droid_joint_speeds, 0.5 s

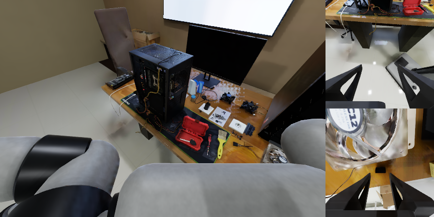R joints 2 101 -40 -81 43 4 -38, 209 -618 34, 3 4 -100, 51 -86 -2, 47. L joints 23 117 -55 -105 46 -64 -6, 200 397 87, 63 -48 -61, -61 -80 0, 89. Torso joints 658. Base. Camera 62 61 634, 70 0 -72, 0 -100 0

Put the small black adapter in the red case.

[0.05, -0.12, 0.08, 0.08, -0.06, 0.02, 0.00, 0.53, 0.00, 0.00, 0.00, 0.00, 0.00, 0.00, 0.00, 0.00, 0.000, 0.000, 0.000, 0.000]
